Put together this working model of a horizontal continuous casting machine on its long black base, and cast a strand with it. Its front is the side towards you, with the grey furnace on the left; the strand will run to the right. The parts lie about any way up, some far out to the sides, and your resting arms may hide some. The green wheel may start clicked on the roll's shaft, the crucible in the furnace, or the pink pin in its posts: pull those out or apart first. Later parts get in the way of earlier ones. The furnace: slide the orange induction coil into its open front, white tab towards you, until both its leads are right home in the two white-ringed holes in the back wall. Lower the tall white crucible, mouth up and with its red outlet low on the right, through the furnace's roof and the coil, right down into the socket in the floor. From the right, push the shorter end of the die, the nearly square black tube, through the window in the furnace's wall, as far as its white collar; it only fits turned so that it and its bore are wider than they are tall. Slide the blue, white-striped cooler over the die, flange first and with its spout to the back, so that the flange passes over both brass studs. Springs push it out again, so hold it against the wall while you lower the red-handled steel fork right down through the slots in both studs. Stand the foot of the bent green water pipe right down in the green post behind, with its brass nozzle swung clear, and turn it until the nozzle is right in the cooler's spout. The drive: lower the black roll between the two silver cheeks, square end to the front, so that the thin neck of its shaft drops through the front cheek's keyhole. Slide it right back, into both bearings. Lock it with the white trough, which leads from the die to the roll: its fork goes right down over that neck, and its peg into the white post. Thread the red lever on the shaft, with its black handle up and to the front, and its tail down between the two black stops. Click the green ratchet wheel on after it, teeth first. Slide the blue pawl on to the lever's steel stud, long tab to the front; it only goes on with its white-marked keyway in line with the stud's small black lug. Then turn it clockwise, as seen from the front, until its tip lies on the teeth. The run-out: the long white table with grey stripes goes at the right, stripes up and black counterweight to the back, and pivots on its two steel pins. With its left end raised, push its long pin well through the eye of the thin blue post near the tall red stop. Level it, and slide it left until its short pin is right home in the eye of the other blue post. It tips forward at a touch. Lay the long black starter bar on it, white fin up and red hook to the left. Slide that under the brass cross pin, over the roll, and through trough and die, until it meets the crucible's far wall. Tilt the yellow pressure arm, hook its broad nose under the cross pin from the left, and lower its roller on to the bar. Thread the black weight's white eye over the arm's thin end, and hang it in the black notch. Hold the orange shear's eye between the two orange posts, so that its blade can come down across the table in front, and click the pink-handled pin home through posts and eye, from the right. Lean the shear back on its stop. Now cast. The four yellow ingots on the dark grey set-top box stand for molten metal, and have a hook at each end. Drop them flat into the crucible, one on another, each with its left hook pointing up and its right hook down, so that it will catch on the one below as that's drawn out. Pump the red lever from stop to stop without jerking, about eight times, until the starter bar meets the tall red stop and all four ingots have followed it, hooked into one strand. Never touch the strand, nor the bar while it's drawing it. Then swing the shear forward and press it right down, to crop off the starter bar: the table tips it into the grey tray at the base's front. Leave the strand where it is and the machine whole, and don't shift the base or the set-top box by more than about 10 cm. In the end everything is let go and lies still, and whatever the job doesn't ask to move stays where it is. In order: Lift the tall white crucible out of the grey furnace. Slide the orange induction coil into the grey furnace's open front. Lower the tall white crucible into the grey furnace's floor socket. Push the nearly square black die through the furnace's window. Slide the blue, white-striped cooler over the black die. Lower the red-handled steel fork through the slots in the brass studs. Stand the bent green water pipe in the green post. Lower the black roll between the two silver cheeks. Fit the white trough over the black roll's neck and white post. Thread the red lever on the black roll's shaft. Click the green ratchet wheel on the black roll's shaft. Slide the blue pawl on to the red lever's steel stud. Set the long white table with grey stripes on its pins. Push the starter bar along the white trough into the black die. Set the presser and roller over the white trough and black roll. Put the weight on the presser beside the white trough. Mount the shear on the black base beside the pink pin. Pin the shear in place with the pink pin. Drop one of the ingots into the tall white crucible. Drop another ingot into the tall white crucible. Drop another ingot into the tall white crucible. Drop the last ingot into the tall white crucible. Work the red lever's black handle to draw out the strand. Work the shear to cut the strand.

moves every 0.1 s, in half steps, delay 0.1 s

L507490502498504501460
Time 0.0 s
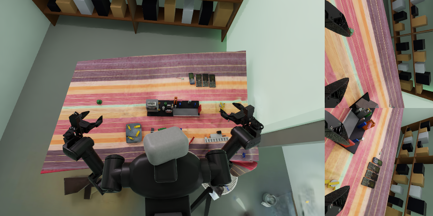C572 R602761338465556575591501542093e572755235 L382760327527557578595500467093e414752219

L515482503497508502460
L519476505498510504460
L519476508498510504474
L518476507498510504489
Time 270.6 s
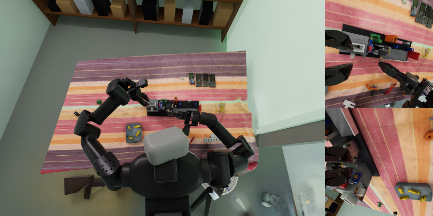C572 R504796332433568530429429502008e604737254 L471766344552583483506476403029e396713285

R499510498
R499510498
R500510497
R500510497
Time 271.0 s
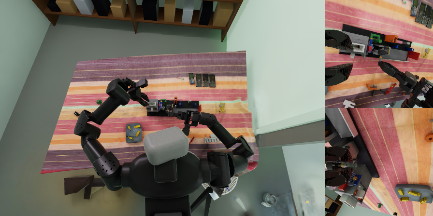C572 R504797333433568531429429502008e604738254 L471766344552583483506476403029e396713285

R500512497
R499512496
R498510497
R498510497
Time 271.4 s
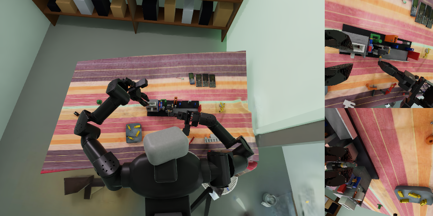C572 R505799333433568531429429502008e604738253 L471766344552583483506476403029e396713285

R499508498
R499506498
hold
hold
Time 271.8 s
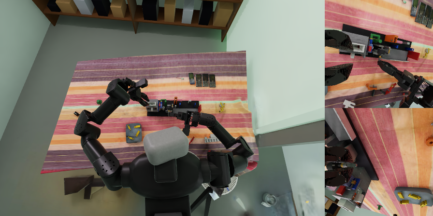C572 R505800333433568530429429502008e603738254 L471766344552583483506476403029e396713285

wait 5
R502502499497498500493
R502504499494496499493
R501506502
R501508502
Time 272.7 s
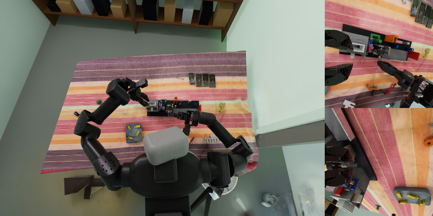C572 R505801332432568528429429502008e603738255 L471766344552583483506476403029e396713285

R501508502
R500508500
R500508500
R500508500
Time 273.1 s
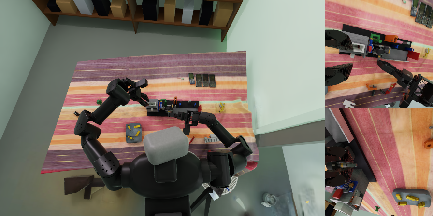C572 R505803332433569527429429502008e603738255 L471766344552583483506476403029e396713285

R500506500
R500506500
R500508500
R500510500
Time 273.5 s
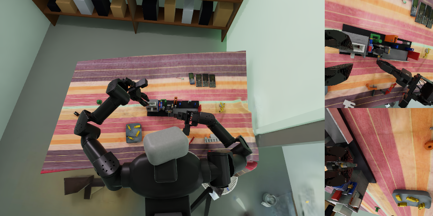C572 R505804332433569527429429502008e602739255 L471766344552583483506476403029e396713285

R500506500
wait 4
R500500503
R501500504
R500498507
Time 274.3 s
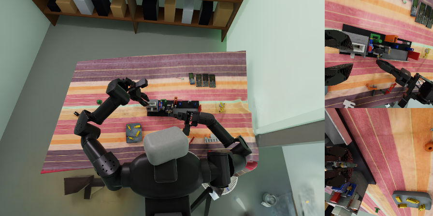C572 R505806332433569527429430502008e602739255 L471766344552583483506476403029e396713285

R502496509
R499496508
R499496508
R499496506
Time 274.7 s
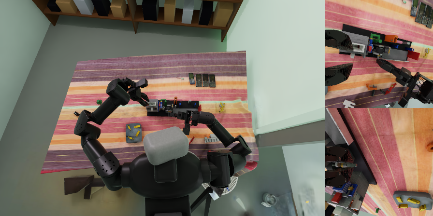C572 R505806333433569527429430502008e602739256 L471766344552583483506476403029e396713285

R501498504
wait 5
R502498506
R502498509
R501498512
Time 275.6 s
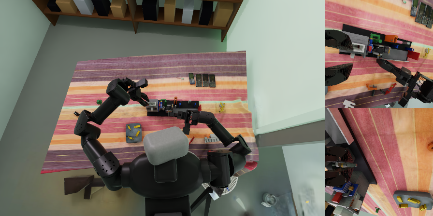C572 R505805334432569527429429502008e601739257 L471766344552583483506476403029e396713285

R501498512
R502498509
R502498506
R501498504
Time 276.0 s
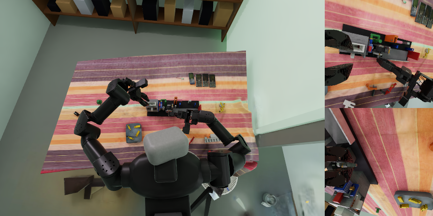C572 R505805335432569527429429502008e601739257 L471766344552583483506476403029e396713285

R501498504
R501498504
R502498503
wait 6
R501498504502502499493
R502498506
R502498506
R502498506
R502498506
R502498506
R502498506
R502498506
R501498504
R501498504
R501498504
R502498503
hold
hold
hold
hold
hold
R502498503503502500516
R502498503503502500516
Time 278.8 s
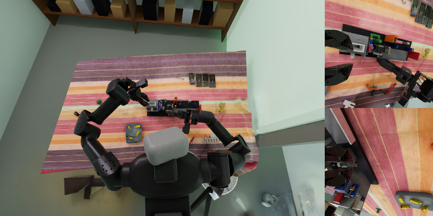C572 R505805335433569528429430502009e601739257 L471766344552583483506476403029e396713285

R500502497500500500514
R493508485497496500506
R493510480
R491510479
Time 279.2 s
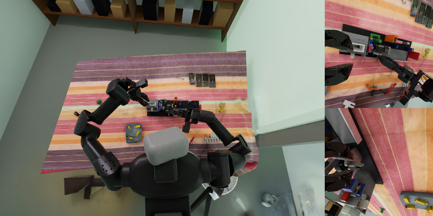C572 R507804338434568531429430502022e601739257 L471766344552583483506476403029e396713285

R490512477
R491512479
R498504474 L496504491503508498500
R504498472 L490508480508516497500
R508496471 L485512474508518497500
R508500471 L487512477508516497500
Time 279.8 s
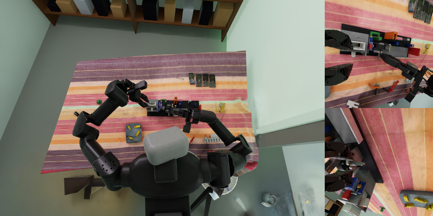C572 R508802338433568531429430502022e603738257 L470767341553583481498479402029e394713283

R510496470 L488510481506512498500
R514494469 L489508483506512498500
R514492469 L491508484506512498500
R514494469 L489508483506512498500
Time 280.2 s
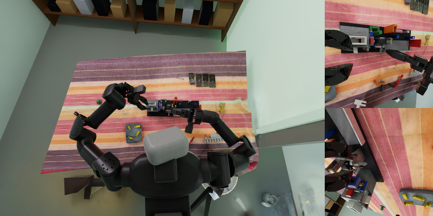C572 R511798336433568531429430502022e606735255 L468769337552583480488484402029e390714279

R514492469 L491508482506512498500
R511496472 L492506486506510498500
R501504474 L491508484508512497500
R495512476 L488510481508516497500
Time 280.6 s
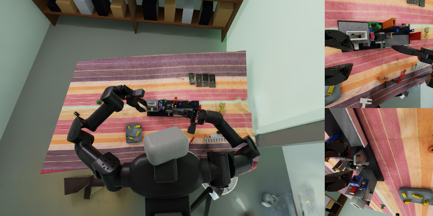C572 R515795335433568531429430502022e609733253 L466771334552583479480488403029e387714276

R493514478 L487512477508518497500
R493512478 L489512476508516497500
R493512478 L488512474509516498500
R493514478 L489512473509518498500
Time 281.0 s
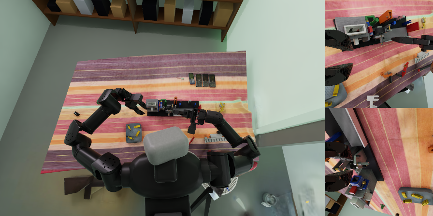C572 R515795335433568531429430502022e609732253 L464772329552583478468494405029e384714272

R493514478 L489512473508518497500
R493512478 L492514476508516497500
R493512478 L492514476508516497500
R493514478 L494512472508518497500
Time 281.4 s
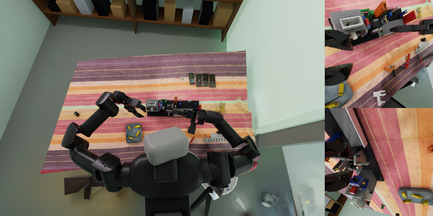C572 R515795335433568531429430502022e609732253 L463774324551583476456501410029e382713268

R493514478 L494514472509518498500
R493512478 L493512475509516498500
R493512478 L495512474508516497500
R493512478 L497512472508516497500
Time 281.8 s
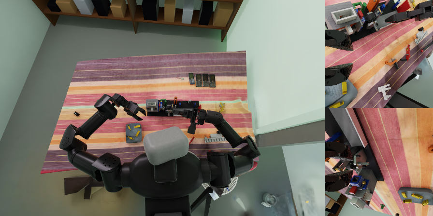C572 R515795335433568531429430502022e609732253 L461776319550583475445508417029e380713265

R493512478 L498512471508518497500
R493514478 L498510471508518497500
R494510482 L499512473508516497500
R497506490 L498512471508516497500e498508484
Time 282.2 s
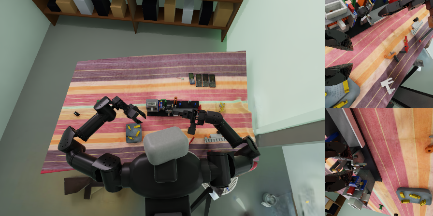C572 R514796333433568530429430502022e609733253 L461778314549583474436514425029e378712262

R498504491 L499512468508516497500e498508484
R498504491 L498510471508516497500
R498504491 L501506484504510499500
R498504494 L501506484504510499500
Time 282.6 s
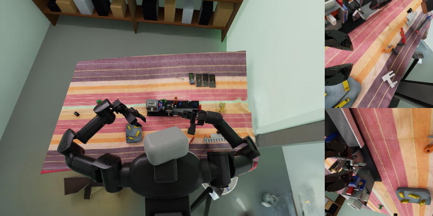C572 R514796333433568529429430502022e609733253 L461780308548584473428519433029e377713260

R498504494 L502510476508514497500
R499504496 L500512470508516497500
R499504496 L497512470506516498500
R499504496 L499508478503512498500
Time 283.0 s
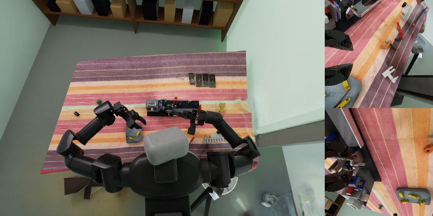C572 R514796333433568529429430502022e609733253 L461782304546584473423524441029e377713258

R499504496 L500510477505512496500
R499504496 L501512474508514497500
L500512470506514498500
L501510469506514498500
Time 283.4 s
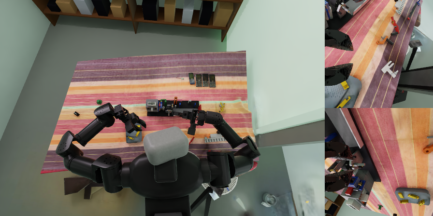C572 R514796332433569529429430502022e609733253 L461784299546584472418528450029e376712257

L499508476506512498500
L502508476506514498500
L504510472506514498500
L506510468505516496500
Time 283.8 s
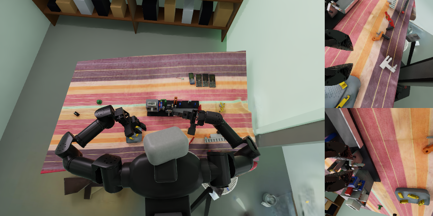C572 R514796332433569529429430502022e609733253 L461785295544585472414531459029e375712255

L504510469508516497500
L505508476506512498500
L505506474505512496500
L507508472506514498500
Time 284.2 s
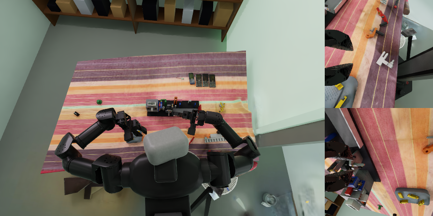C572 R514796332433569529429430502022e609733253 L462787289543585471411535470029e375712254

L505510471506516498500
L510508470506516495500
L507508477505512496500
L508508474506514498500
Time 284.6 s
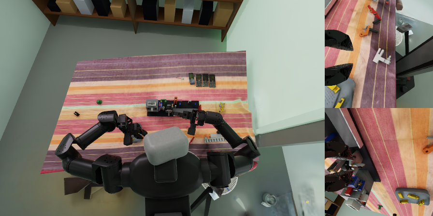C572 R514796332433569529429430502022e609733253 L463789284542586471409538481029e375713253

L507508472508516497500
L511506469506516495500
L510508470506514498500e503514490
L508506474506512498500e503514490
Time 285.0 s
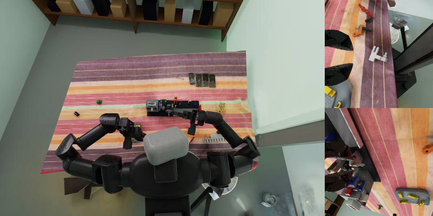C572 R514796332433569529429430502022e609733253 L464790279541587471409540492029e375713253

L510504477505512496500
L509506478505512496500
L509506478505512496500
L509504478505512496500
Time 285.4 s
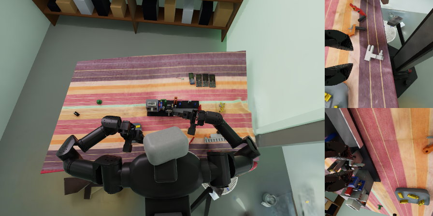C572 R514796332433569529429430502022e609733253 L465792275540587471409542501029e375715251

L507504480505512496500
L508504481503510498500
L506504485503508498500
L506504485503508498500
